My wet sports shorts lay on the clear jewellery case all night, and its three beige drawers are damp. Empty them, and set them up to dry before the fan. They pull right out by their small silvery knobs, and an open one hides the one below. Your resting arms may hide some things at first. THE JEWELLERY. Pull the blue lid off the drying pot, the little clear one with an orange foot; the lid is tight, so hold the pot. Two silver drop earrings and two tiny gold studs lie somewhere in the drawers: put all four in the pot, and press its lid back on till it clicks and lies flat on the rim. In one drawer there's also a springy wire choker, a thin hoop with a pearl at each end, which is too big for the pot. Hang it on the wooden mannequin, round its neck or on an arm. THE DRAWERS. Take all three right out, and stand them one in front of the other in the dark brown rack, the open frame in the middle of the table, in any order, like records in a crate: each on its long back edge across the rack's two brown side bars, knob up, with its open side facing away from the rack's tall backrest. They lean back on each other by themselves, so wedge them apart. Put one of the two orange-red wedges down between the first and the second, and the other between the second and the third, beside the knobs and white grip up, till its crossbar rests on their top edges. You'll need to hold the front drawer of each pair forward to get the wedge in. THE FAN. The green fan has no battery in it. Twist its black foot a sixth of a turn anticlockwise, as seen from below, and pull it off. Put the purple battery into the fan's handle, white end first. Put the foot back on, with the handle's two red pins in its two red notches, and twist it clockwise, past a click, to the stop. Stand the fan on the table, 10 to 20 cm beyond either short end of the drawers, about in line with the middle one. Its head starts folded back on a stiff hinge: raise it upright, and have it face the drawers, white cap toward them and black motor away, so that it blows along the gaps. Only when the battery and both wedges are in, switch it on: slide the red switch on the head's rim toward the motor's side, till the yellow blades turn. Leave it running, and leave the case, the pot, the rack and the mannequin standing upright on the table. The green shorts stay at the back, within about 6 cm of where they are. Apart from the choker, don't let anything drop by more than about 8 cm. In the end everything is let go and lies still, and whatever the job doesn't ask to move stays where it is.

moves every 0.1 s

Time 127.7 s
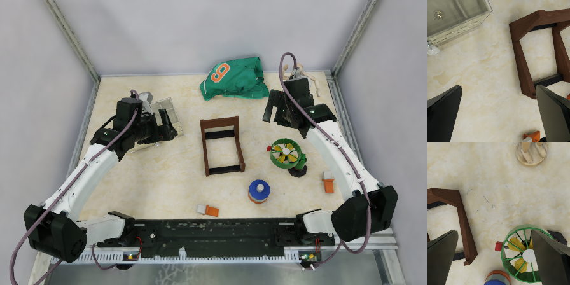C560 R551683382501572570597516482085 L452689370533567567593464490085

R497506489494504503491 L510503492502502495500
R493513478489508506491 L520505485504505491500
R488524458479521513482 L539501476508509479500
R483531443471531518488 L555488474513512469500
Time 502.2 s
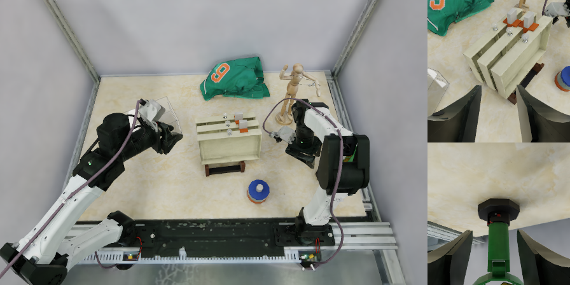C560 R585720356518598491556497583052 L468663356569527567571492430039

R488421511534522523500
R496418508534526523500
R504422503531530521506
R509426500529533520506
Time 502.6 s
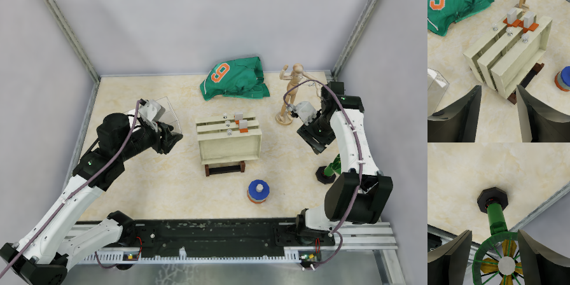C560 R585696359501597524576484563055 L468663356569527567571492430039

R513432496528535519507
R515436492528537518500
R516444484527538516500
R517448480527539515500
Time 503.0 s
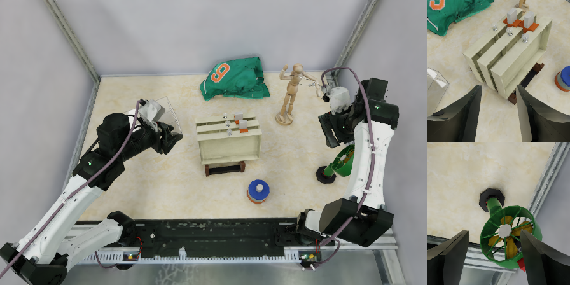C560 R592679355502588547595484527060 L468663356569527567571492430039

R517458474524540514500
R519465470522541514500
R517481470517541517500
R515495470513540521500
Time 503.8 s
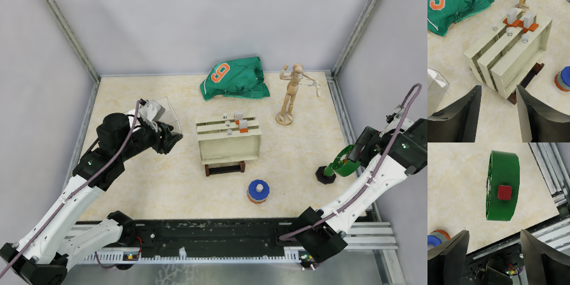C560 R603678336516582555585517450060 L468662356569527567571492430039

R503513496505514512500
R503502501506508505500
R502495505506504501500
R502494505505502500500
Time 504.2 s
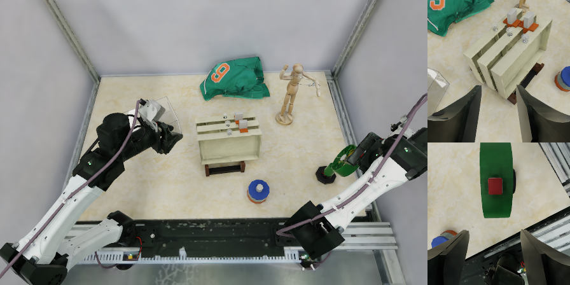C560 R602681335513583554579524444060 L468662356569527567571492430039

R503495505505502499500
R503495504505502499500
R504495504504502499500
R504496503503502498500
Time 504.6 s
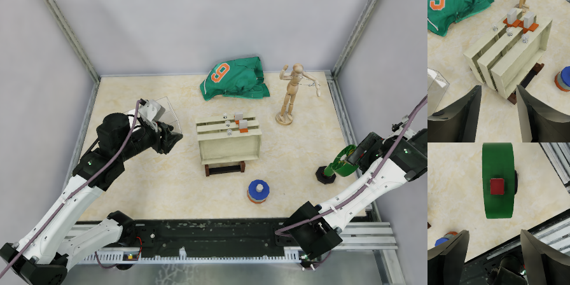C560 R602680335514582556578525443060 L468662356569527567571492430039

R504497503
R503498502
R502499501
hold
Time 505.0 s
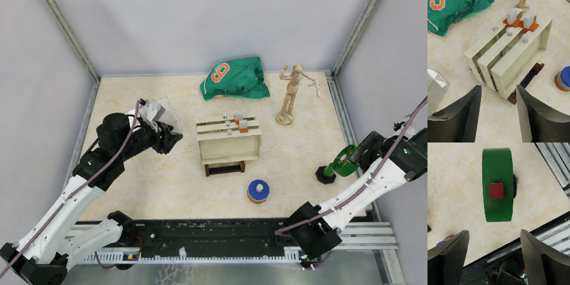C560 R603679336515581557578525443060 L468662356569527567571492430039

hold
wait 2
R502507503500499500500
R505513506501498500500
R505512505
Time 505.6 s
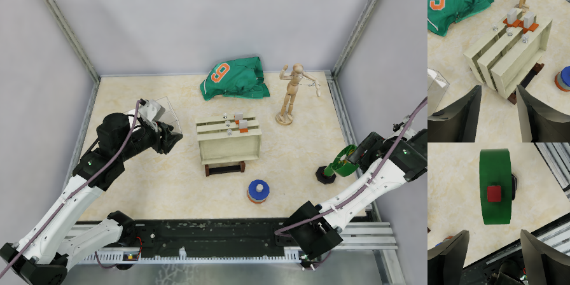C560 R604682336515581557578526443060 L468662356569527567571492430039

R507510508
R508506510503498498500
R508508511502498498500
R506508509
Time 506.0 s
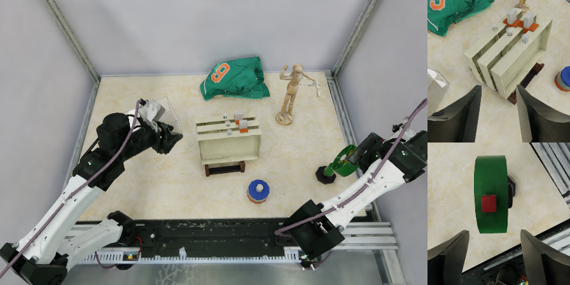C560 R606684338516580558579525444060 L468662356569527567571492430039

R504507509
R501508508
R499510508499498501500
R499511507
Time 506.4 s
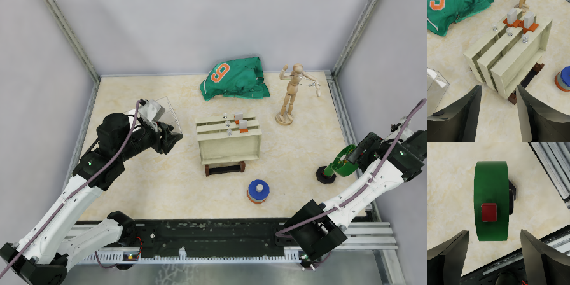C560 R606686340515579559579526445060 L468662356569527567571492430039

R500509505
R501507503
R502505502
R501503502
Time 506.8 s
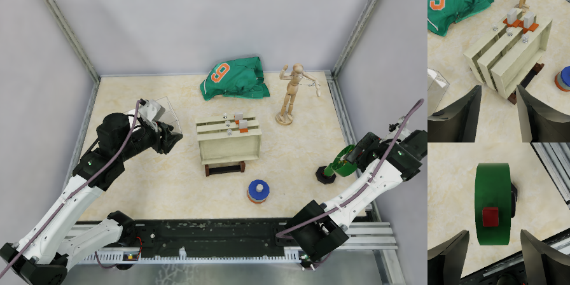C560 R606687341515579560580526446060 L468662356569527567571492430039

R501504501
R501504500
R501503499
R501502499
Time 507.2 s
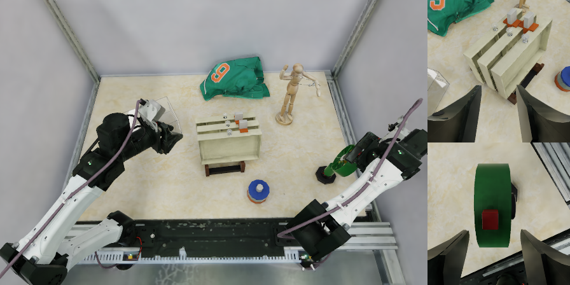C560 R606688341514579559580526446060 L468662356569527567571492430039

hold
hold
R500500500500500501460
R500500500500500501460
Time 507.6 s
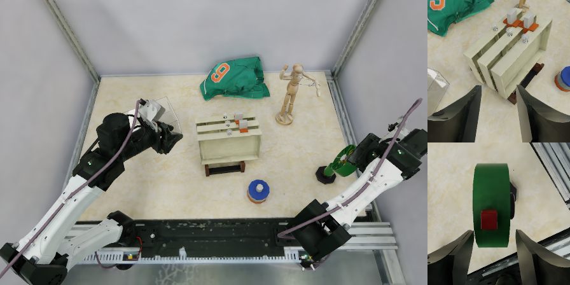C560 R606688341515580559580526445042 L468662356569527567571492430039

R500500500500500501460
R500499500500500501465
R500499500500500500465
R500499500500500500465
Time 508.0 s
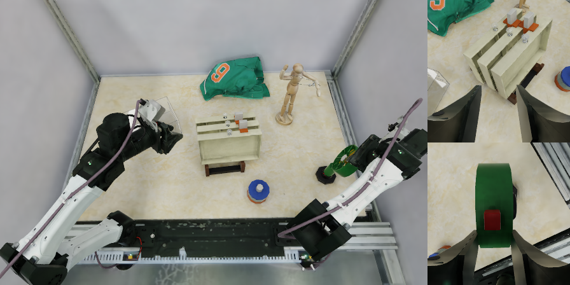C560 R606688341514580559580526445036 L468662356569527567571492430039

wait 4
R495499503496500495490
R490498506493500490490
R495498502487508481490
R504498495483517476490
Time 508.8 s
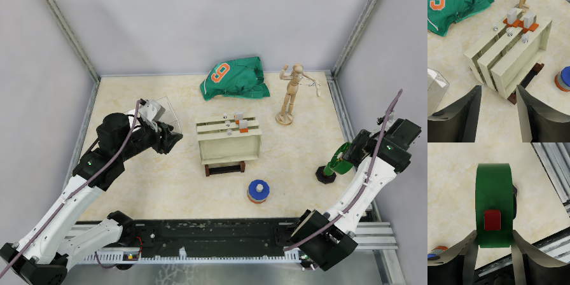C560 R602687344520581554584514447036 L468662356569527567571492430039

R498501499485512479490
R491503505488504482490
R495503503491502488490
R499503500495503493490
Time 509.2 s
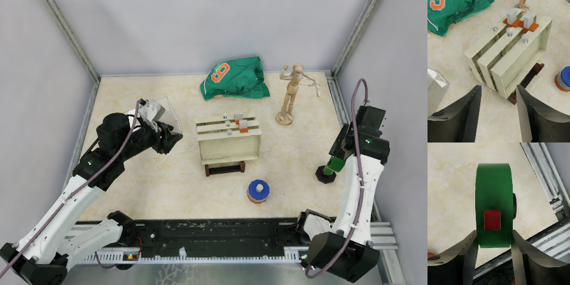C560 R598687346534582547585495448036 L468662356569527567571492430039

R505502496497506497490
R505501495498505498490
R503503496498503499490
R502503496498502499490
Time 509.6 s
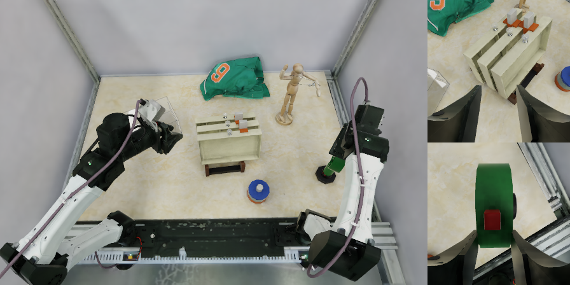C560 R598687346535582545584494446036 L468662356569527567571492430039

R502503497498502499490
R502503497498502499490
R505494495500502502490
R508485493503502506490
R498481501503495506490
